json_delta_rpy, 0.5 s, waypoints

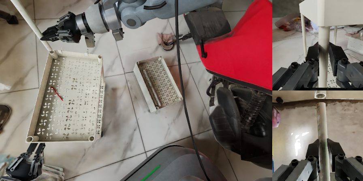R 617 37 407, 38 85 -37, -91 41 0, 13. L 374 210 264, 65 -76 0, -76 -65 1, 14. Camera 255 19 772, 16 -34 -93, -56 -80 19

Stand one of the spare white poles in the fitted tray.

{"right": {"position": {"x": 1.1, "y": -0.1, "z": -18.9}, "rotation": {"roll": 0.0, "pitch": 0.0, "yaw": 0.2}, "grip": 0.00}, "left": {"position": {"x": -0.3, "y": -0.2, "z": 0.0}, "grip": 0.00}}
